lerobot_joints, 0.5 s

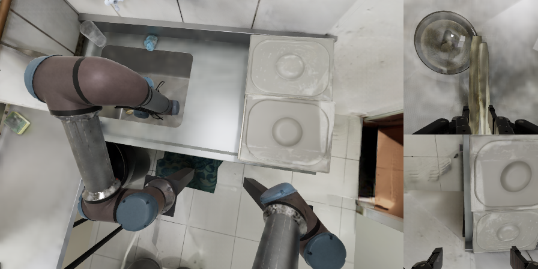R joints 45 -126 111 -94 -70 -40, 378 -346 418, 47 3 -88, 0 100 3, 88. L joints 95 -31 114 -165 -66 -104, 458 574 -249, -16 40 -90, -95 -32 3, 28. Camera 232 66 752, 10 10 -99, 16 -98 -9
{"right_j1.pos": 45.2, "right_j2.pos": -125.5, "right_j3.pos": 110.8, "right_j4.pos": -94.2, "right_j5.pos": -69.7, "right_j6.pos": -40.3, "right_grip.pos": 100, "left_j1.pos": 94.7, "left_j2.pos": -31.1, "left_j3.pos": 113.6, "left_j4.pos": -164.8, "left_j5.pos": -66.2, "left_j6.pos": -104.1, "left_grip.pos": 31}

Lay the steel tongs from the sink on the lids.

{"right_j1.pos": 45.2, "right_j2.pos": -125.5, "right_j3.pos": 110.8, "right_j4.pos": -94.2, "right_j5.pos": -69.7, "right_j6.pos": -40.3, "right_grip.pos": 100, "left_j1.pos": 94.6, "left_j2.pos": -37.3, "left_j3.pos": 115.9, "left_j4.pos": -160.9, "left_j5.pos": -66.7, "left_j6.pos": -104.1, "left_grip.pos": 0}
